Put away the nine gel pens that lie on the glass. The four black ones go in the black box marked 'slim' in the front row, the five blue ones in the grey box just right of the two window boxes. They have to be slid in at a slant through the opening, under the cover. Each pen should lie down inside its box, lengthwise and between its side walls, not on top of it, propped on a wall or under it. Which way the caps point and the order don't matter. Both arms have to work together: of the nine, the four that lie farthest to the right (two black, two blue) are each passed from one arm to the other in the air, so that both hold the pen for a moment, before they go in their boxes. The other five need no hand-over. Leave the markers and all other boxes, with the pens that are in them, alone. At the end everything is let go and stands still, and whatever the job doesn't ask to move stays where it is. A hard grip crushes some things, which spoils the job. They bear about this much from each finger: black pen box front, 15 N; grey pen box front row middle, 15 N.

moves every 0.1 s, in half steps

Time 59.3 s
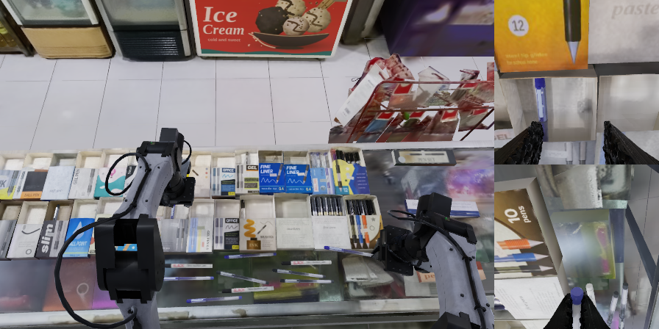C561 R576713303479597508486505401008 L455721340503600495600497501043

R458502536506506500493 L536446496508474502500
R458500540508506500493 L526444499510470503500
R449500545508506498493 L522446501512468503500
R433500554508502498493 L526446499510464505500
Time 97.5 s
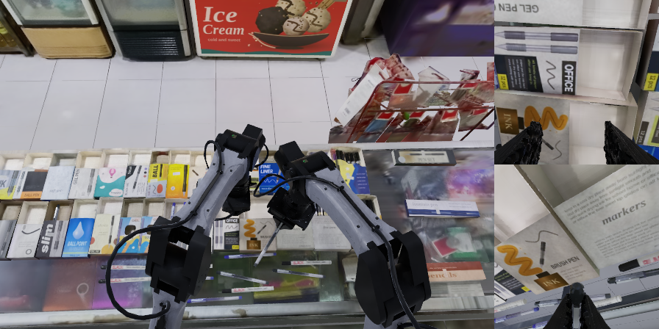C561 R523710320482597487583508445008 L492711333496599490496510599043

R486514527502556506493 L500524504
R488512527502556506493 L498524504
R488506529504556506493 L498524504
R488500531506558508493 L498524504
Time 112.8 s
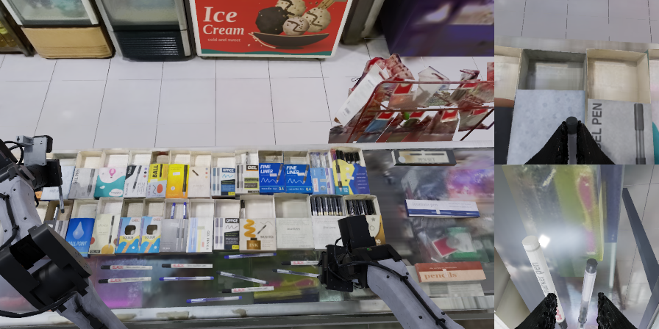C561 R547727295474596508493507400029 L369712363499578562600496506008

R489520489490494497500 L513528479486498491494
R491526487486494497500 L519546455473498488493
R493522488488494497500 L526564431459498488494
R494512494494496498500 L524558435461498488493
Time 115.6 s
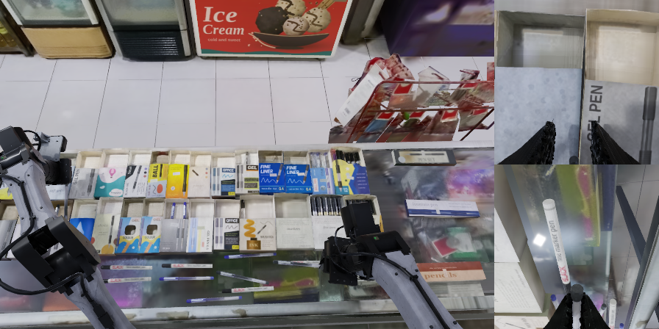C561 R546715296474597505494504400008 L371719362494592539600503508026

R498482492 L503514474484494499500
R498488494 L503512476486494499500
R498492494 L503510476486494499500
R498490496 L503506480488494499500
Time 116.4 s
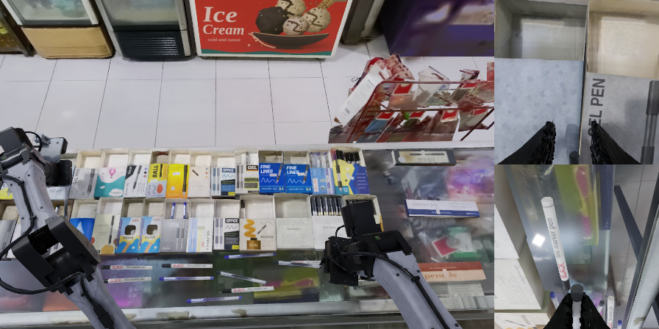C561 R546714295474597505494503400008 L371720361494593537600503509026

R498492498 L503504486492496500500
R496492496 L503504486492496500500
R496492496 L505504484492496500500
R498492496 L505504486492496500500
R498492496 L505504484492496500500
R498492496 L505504484492496500500
R496492498504496498493 L505504484492496500500
R496492498504496498493 L505504484492496500500
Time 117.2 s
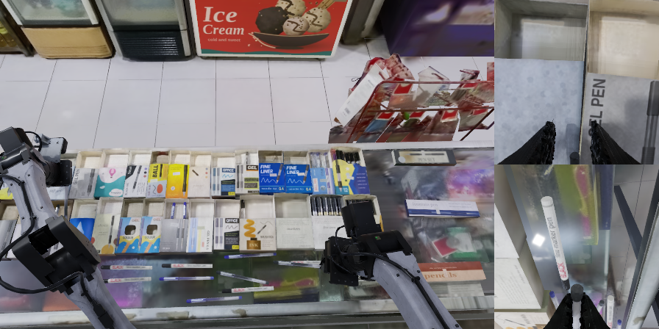C561 R546714295474597505494503400008 L371720361494593536600503509026

R498494498 L505504484492496500500
R498494498 L505504486492496500500
R498494498 L505502486494498500500
R498494498 L505500490
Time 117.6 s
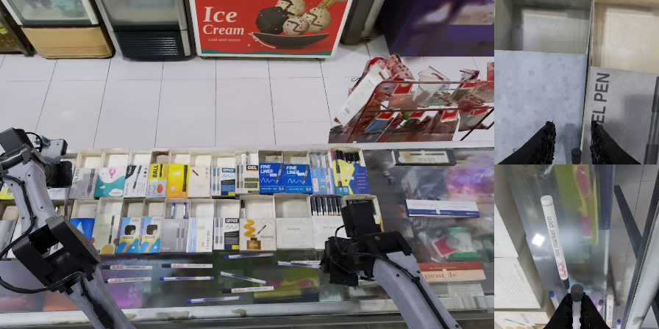C561 R546714295474597505494503400008 L371721359493594534599504510026

R498494498 L502498492
R498494498 L500490496
R498496498 L500488498
L502490498
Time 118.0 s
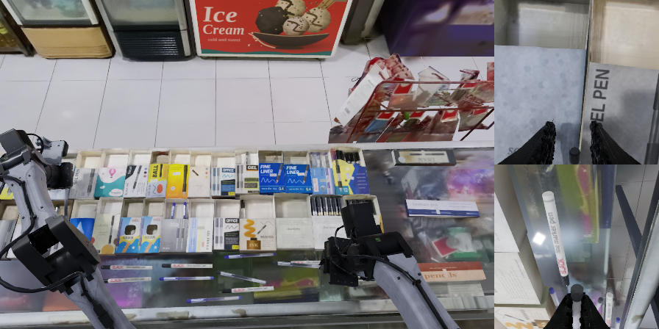C561 R545713295474596506496505400008 L371722359493594533599503510026

L502490498
L502490498
L502490498
L500488498
L500490498
L500490498
L500490498
L502490498
L502490498
L502490498
L500488498
L500488498
L500488498
L502488498
L502488498
L502488498
L500486500
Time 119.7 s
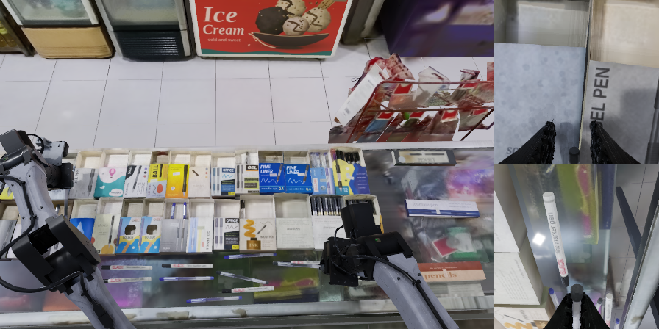C561 R545713295475597506496505400008 L371723359493594533599503510026

L500486500
L500486500
L500486500
L500486500
L500486500
L500486500
L500486500
L500486500
L500486500
L500486500
L500486500
L498486500
L498486500
L498486502
L500486502
L500486502
L498486502
L498486502
L498486502
L498486502
L498486502
L498486502
L500486502
L498486502
L498486502
L498486502
L500486502
L500486502
L498486502
L498486502
L498486502
L500486502
L498486504
L500486502
L498486502
L498486502
L498486502
L500486502
L500486502
L498486502
L498486502
L498486502
L500486502
L500486504
L498486504
L498486502
L498486502
L498486504
L498486502
L498486502
L498486502
L500486502
L500486502
L500486502
L498486502
L498486502
L498486502
L498486504
L498486504
L498486504
L498486502
L498486502
L498486502
L498486502
L500486502
L500486502
L497472522512500501500
L496460540522500499500
L496460538520500499500
L496464532518502499500
L499476522512502501500
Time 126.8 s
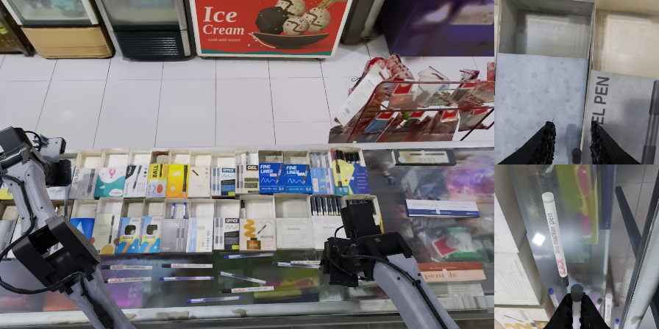C561 R545714295475597506496505400008 L371720360493593535599503512026

L503488510506502498500
L503488510506502498500
L501488510506502498500
L501488510506502498500
L503488510506502498500
L503488510506502498500
L503488510506502498500
L501488510506502498500
L503488510506502498500
L503488510506502498500
L503488510506502498500
L503488510506502498500
L503488510506502498500
L501488510
L500490508
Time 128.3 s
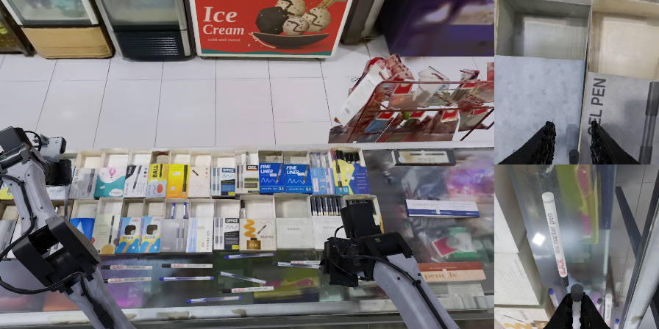C561 R545714295475597506496505400008 L371720361494593536599502511026

L500490508
L500492506
L498490506
L498492506
L498492506
L498492506
L498490504
L498492506
L498492506
L498492506
L498492506
L498492506
L495492512506500502500
L495492518508502502500
L495492524512502501500
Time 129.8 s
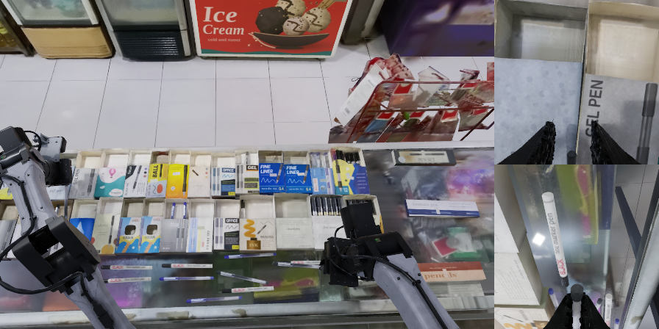C561 R545714295475597506496505400008 L371719361495593537599501511026

L493492522512500503500
L493496518508500502500
L493500514506500502500
L494502506502500502500
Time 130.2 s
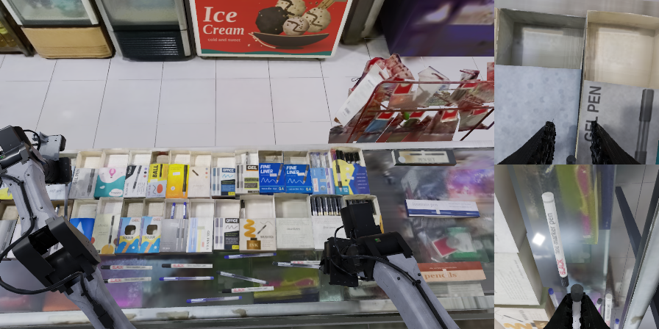C561 R545714295475597506496505400008 L371719362495592539599501511026

L494504500500500502500
L494506502
L496504502
L496504502
L496504502
L496504502
L496506502
L496504502
L496504502
L496504502
L496504502
L496504502
L496504502
L496504502
L498504502
L498504502
L496504502
L496504502
L496504502
L498504502
L496504502
L496504502
L496504502
L498504502
L498504502
L498504502
L496504502500500502480
L496504502500500502480
L496504502500500502492
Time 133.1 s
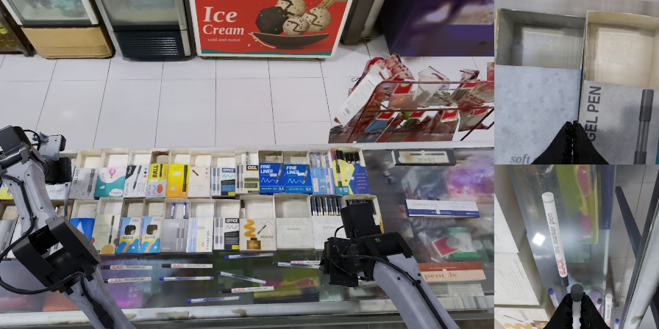C561 R545714295475597506496505400008 L371719362495592539599501511003

L496504502
L496504502
L496504502
L496504502
L496504502
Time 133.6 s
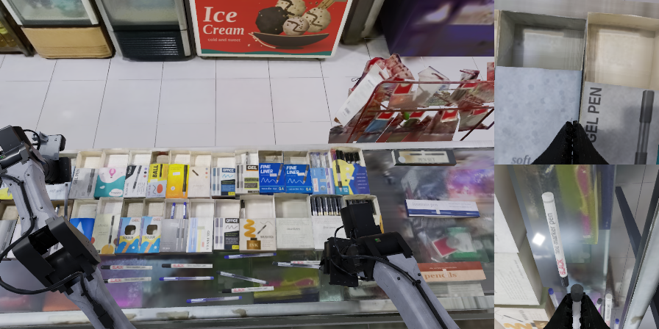C561 R545714295475597506496505400008 L371718362495592540599501511003

L498504500
L498506500
L498508498
L498506498
L500508498
L500508498
L500508498
L500508498
L498508496
L498508496
L498508496
L500508498
L500508498
L500508498
L500508496
L500508496
L500508496
L500508496
L500508496
L500508496
L500508496
L500508496
L500508496
L500512492494500500500
L503518488492500500500
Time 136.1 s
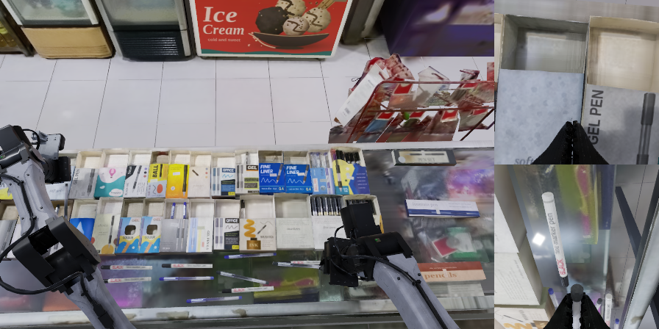C561 R545714295475597506496505400008 L371718363494591540599502511003

L503522484490500499500
L505522484490500497500
L505522480488500497500
L507522478488500497500
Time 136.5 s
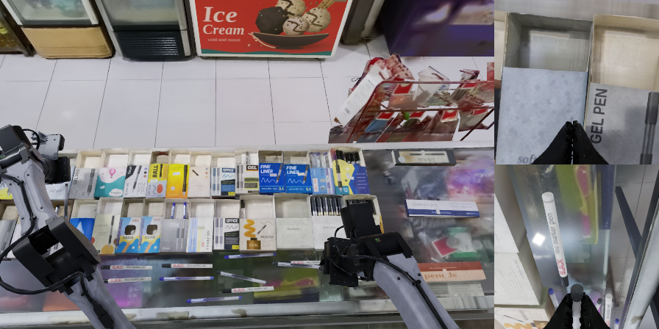C561 R545714295475597506496505400008 L370718362492592539599503511003

L509522478488500495500
L509522478488502495500
L511522481488502495500
L511522481488502495500
L511520481488502495500
L511520481488502493500
L511522481488502493500
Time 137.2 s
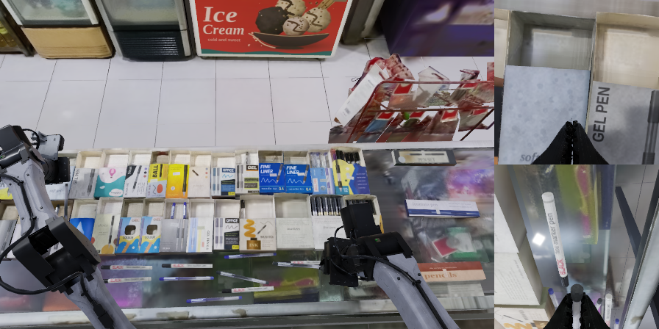C561 R545714295475597506496505400008 L370718362492592539599504511003

L511522481490502493500
L513526481488502493500
L515528481488502493500
L515528481488502493500
L513528481488502493500
L513528481488502493500
L513528481488502493500
L513528481488502493500
L513528479488502493500
L513528481488500493500
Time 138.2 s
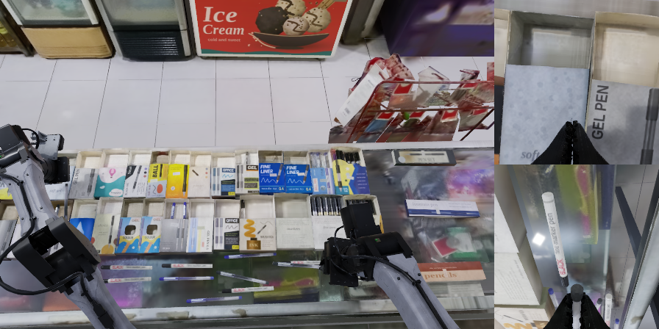C561 R545714295475597506496505400008 L370717362492592538599504511003

L511526485490500493500
L509524486492500496500
L509524486492500496500
L509524488492500496500
L509524488492500496500
L507524486492500496500
L507524486492500496500
L509524488492500496500
L509524488492500496500
L509522488492500496500
L507524486492500496500
L507524486492500496500
L509524488492500496500
L509524488492500496500
L509522488492500496500
L507524488492500494500
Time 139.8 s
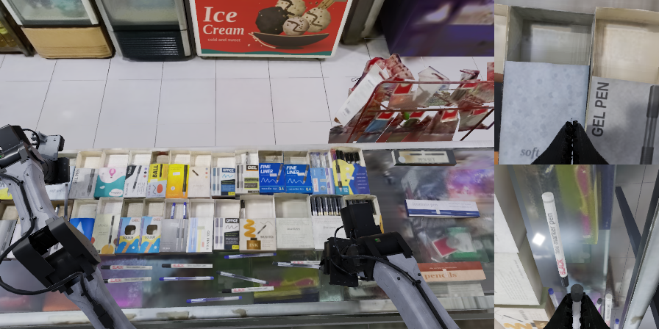C561 R545714295475597506496505400008 L370718361492592537599504511003

L509524488492500494500
L507522488494500496500
L506516492
L506514492
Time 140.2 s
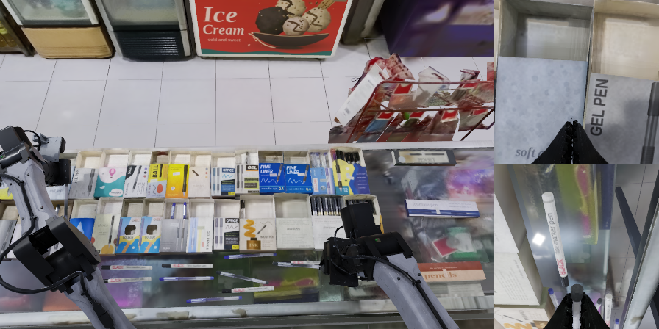C561 R545714295475597506496505400008 L371719361493593536599503511003

L506512492
L506510494
L504508494
L504506496
L504506496
L505510484492500498500
L506514472486500499500
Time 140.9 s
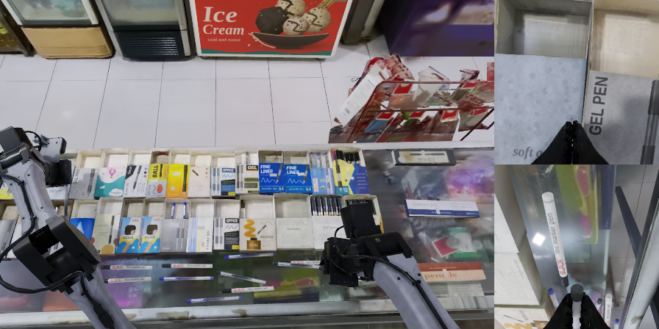C561 R545714295475597506496505400008 L371720360493593535599503511003

L506518456478500499500
L509522446472500498500
L512524437468500498500
L512522435466500500500
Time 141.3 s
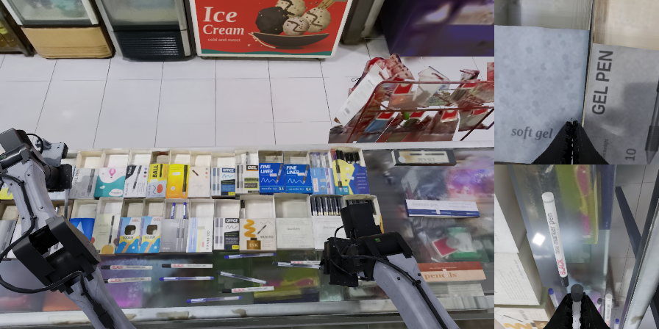C561 R545714295475597506496505400008 L371722355492596526599505511003

L512520433464500500500
L514518431464500500500
L514514429464500498500
L512512433466500498500
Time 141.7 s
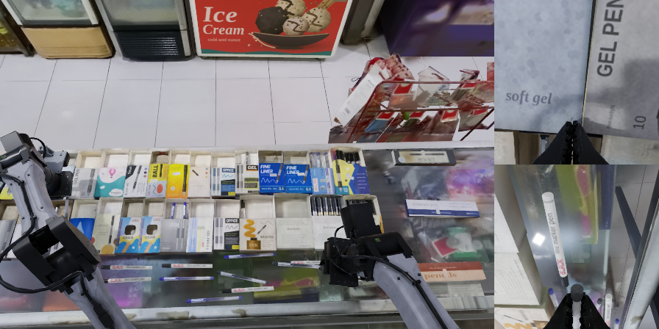C561 R545714295475597506496505400008 L372723348491599513599507510003

L511510443472500498500
L509502450474500499500
L507496454476500501500
L502484456478500503500
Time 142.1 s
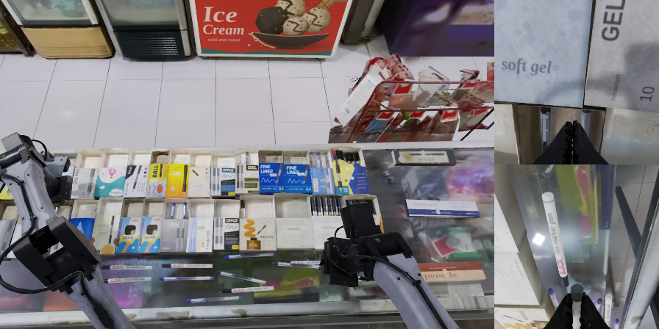C561 R545714295475597506496505400008 L372723343490599504599510510003

L498480456478500505500
L500484464482500503500
L504490472486500501500
L507502476488500499500
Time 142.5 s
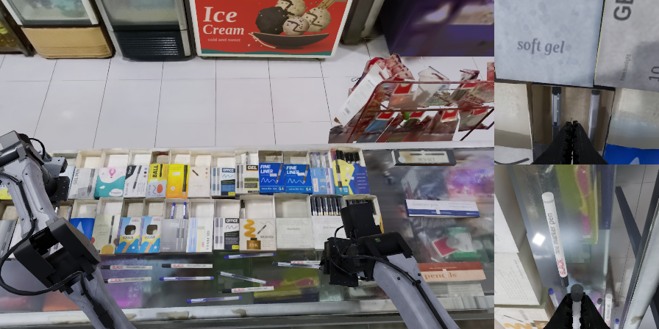C561 R545714295475597506496505400008 L371720340487599500599513509003

L507504478488500497500
L507504480490500497500
L507504480490500497500
L507504482492500498500
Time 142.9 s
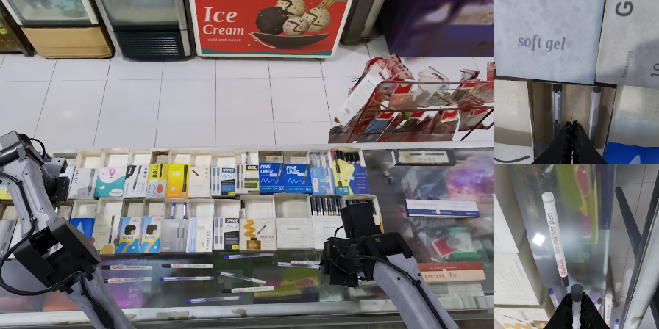C561 R545714295475597506496505400008 L371720340487599499599513509003

L507504482492500498500
L507504482492500498500
L509504482492500498500
L509504482492500498500
L507504482492500496500
L507500486492500498500
L507500486494500498500
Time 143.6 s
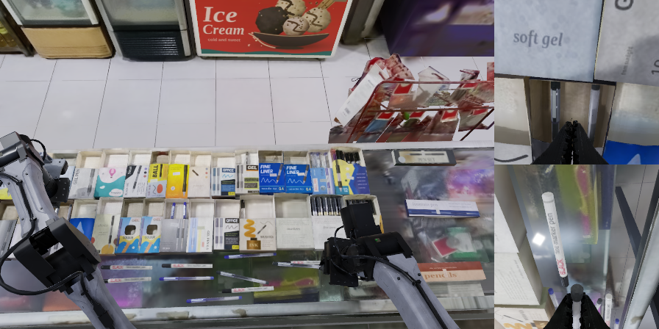C561 R545714295475597506496505400008 L371721339487599498599513509003

L507500488494500498500
L505500488
L505500488
L505500488
L505500488
L507500490
L504500492
L504500492
L504500492
L504500492
L502500492
R483498525502500500493 L527486491
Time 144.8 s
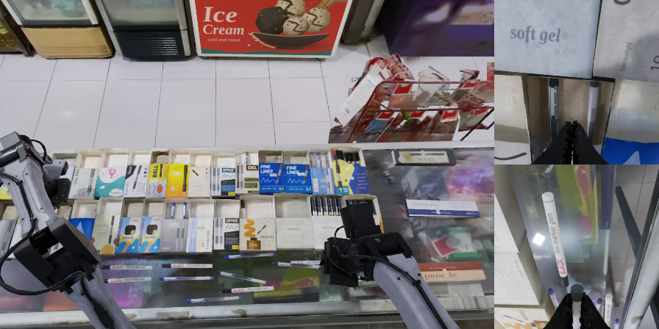C561 R545714295475597506496505400008 L371721339488599497599513509003

R465496548504498500493 L551472491
R450494573508496498493 L575462490496494500540
R445490591510498499493 L584436503504490504540
R447488595514500499493 L582422511512484507521
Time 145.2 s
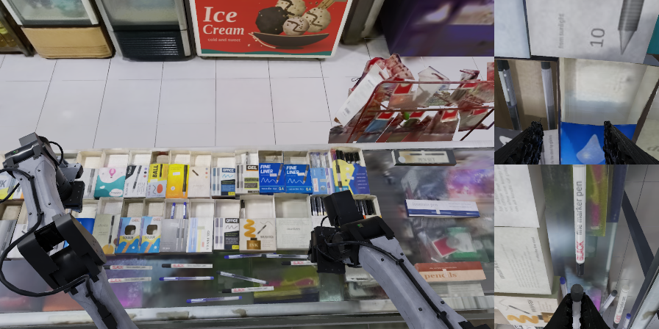C561 R538713303474597505501505400008 L383720336491599491599509507043

R464490574510504499493 L556432509512482509500
R464492572510504497493 L548450505512474507500
R460494576510502497493 L552466501510468507500
R449494587510500497493 L566472498508464504500
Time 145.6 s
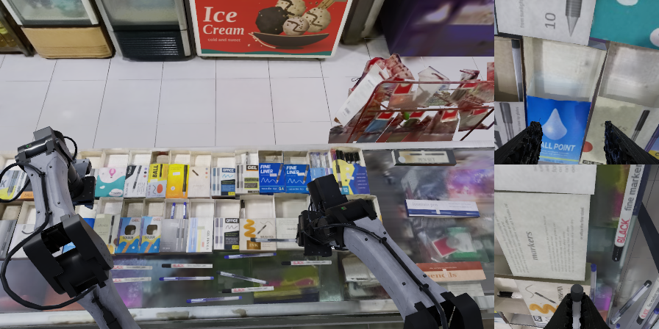C561 R531712312475596507503508400008 L392716335491599490598510516044

R462498572508502496493 L554468507510470507500
R462496572508502496493 L551462513514468507500
R460496576508502496493 L552464509514464507500
R451496585508500496493 L562466503512460507500
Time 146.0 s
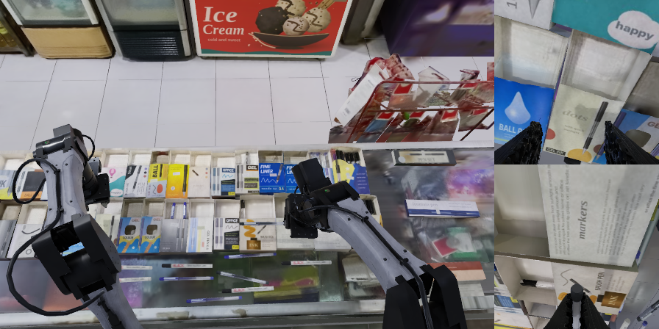C561 R524711323474596511504513401008 L401714336492599489595511529044

R456500576508500496493 L578466504512458507500
R464502564506500496493 L588466507514454507500
R477504545 L570468504512458505500
R488506531 L570468504514454505500
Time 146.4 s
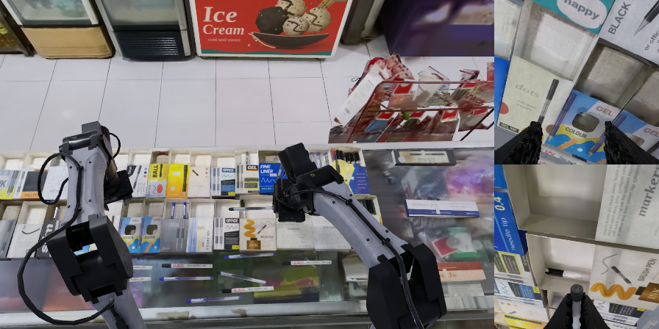C561 R518711332474595514506516401008 L414713336491599489589513543044

R497508516 L574468502512452505500
R499510510 L566472498510456503500
R499510510 L578470500512456503500
R499510510 L585470493510454501500
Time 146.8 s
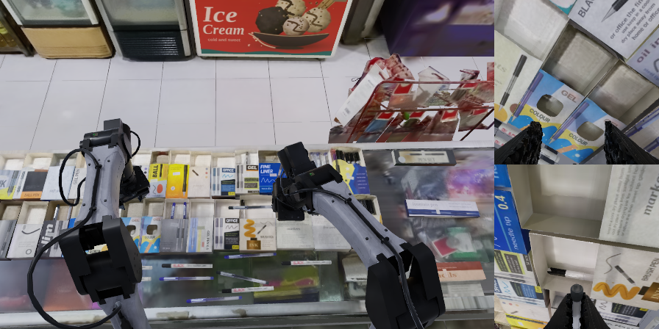C561 R518711332474595514506516401008 L425711337490599490580514558044

R499510510 L573472490508458500500
R499508510 L579470492508456498500
R500508508 L585470487506452498500
R502504504 L575472482504456498500
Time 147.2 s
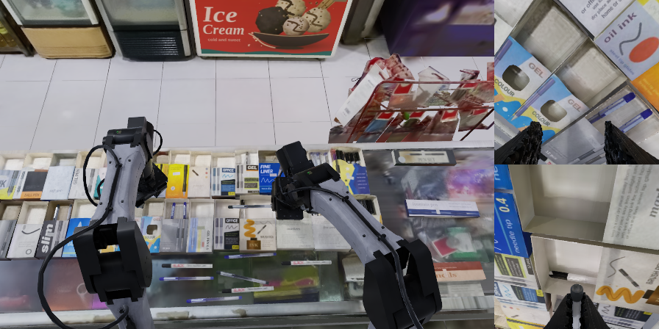C561 R517712333475596514505516401008 L436710338489599492569514571044

L583470479504454496500
L588468475502452496500
L576470474502456496500
L582470473500456496500
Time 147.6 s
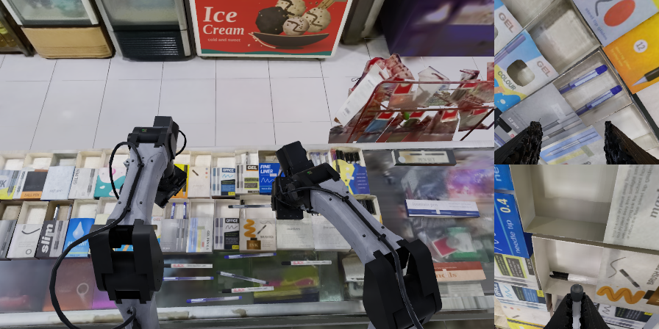C561 R517711333475596514505516401008 L448709338490599492556512582044

L584468475500452496500
L573466476500456498500
L579464480502454498500
L583464483502452498500
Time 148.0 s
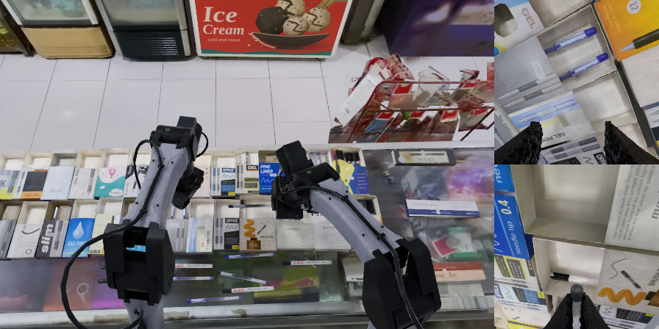C561 R518712334476596514505516401008 L460707336491599492541511590044

L571470482500456498500
L577474480498454498500
L581480479496452498500
L571488478494456498500
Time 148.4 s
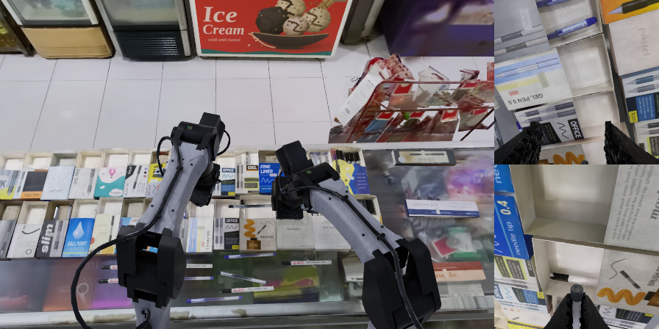C561 R518712334476596514505516401008 L472703337493600496525506597044

L577498476492456500500
L580502474490454499500
L569502478490458499500
L559518477490464499500
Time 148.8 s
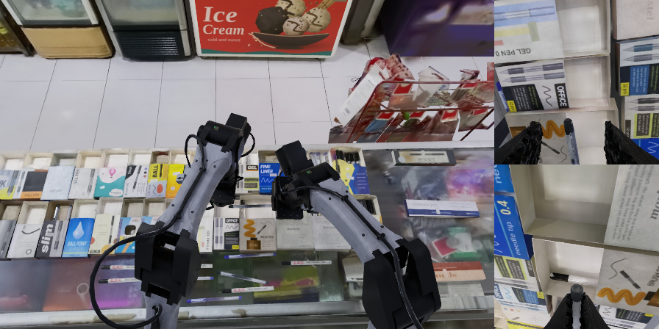C561 R518712334476596514505516401008 L484703336494600495509505599044

L541530476488470499500
L533538478488476499500
L531540482490480499500
L527536485492486500500
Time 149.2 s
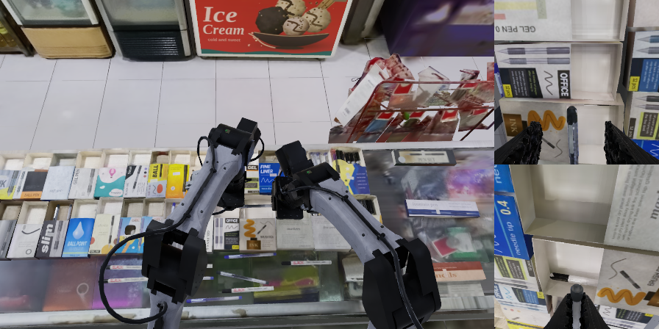C561 R518712334476596514505516401008 L489706335494600493500507600044

L523536487494488500500
L519536491494490498500
L515538491494492498500
L517536491494494498500
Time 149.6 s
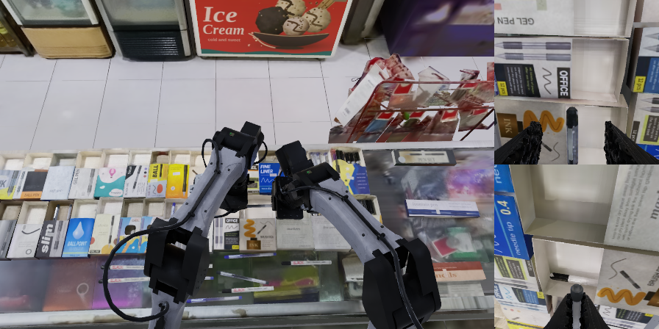C561 R518712334476596514505516401008 L490709335494600492498507600044

L517536491494494498500
L519536491494496498500
L517532489494496498500
L515526489494496498500
